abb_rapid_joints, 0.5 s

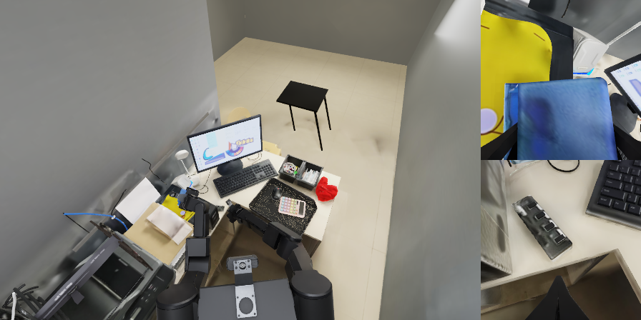R joints -44 4 66 -45 -44 1 19, 582 62 48, 59 52 -62, 67 -75 0, 0. L joints 37 2 -5 83 9 68 -59, 578 275 246, 65 31 -69, 74 -44 50, 71. Camera -113 0 1316, 66 -3 -75, -8 -100 -3
T_ROB_R: MoveAbsJ [-44.1,4.3,65.7,-45.5,-43.6,1.5,19.1], vmax, fine, tool0;
T_ROB_R: g_MoveTo 0.0;
T_ROB_L: MoveAbsJ [36.7,1.8,-4.9,83.2,9.3,67.8,-58.6], vmax, fine, tool0;
T_ROB_L: g_MoveTo 70.5;

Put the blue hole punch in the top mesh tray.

T_ROB_R: MoveAbsJ [-43.7,4.9,65.6,-46.5,-43.5,1.7,19.1], vmax, fine, tool0;
T_ROB_L: MoveAbsJ [36.7,2.1,-5.3,83.9,9.0,67.7,-58.6], vmax, fine, tool0;
T_ROB_L: g_MoveTo 30.3;
